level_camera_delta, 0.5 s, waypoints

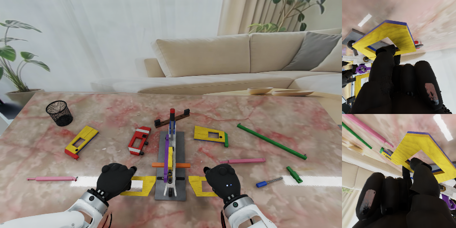R 150 618 275, -31 89 34, 1 36 -93, 11, tips 7 -145 184, 14 -154 178, -26 -133 97, -14 -131 88, 7 -125 77. L -130 619 277, 36 88 32, 3 -35 93, 12, tips -34 139 189, -30 144 180, -41 124 94, -31 126 85, -12 122 85. Camera 689, 1 73 68, 100 -1 0

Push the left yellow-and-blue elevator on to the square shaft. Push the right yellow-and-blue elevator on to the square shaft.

R490500496500502500489t500500500i500500500r500500500 L500498501500500500488t499499500i500501501r500500500
